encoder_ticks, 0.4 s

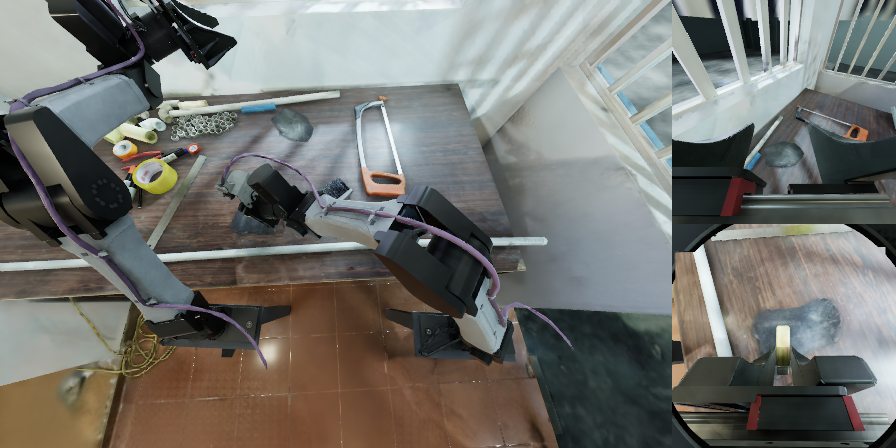R joints 59 134 91 10 -15 -8, 281 235 39, 20 83 -53, 97 -24 -2, 22. L joints 12 125 102 37 63 -15, 588 268 308, 62 -78 11, -78 -62 3, 87. Camera 65 1 571, 34 2 -94, 4 -100 -1
2716,3568,3078,2159,1872,1952,22,2188,3471,3212,2472,2764,1882,87

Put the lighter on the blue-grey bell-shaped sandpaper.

2720,3564,3087,2177,1881,1958,0,2188,3471,3212,2472,2764,1882,87
